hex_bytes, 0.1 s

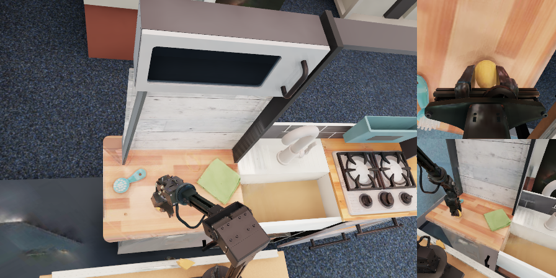R 111 913 250, -1 100 -1, 45 0 -89, 30. Camera 941, 23 87 44, 97 -26 0

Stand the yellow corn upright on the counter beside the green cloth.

7FB8027CB800800800FFF
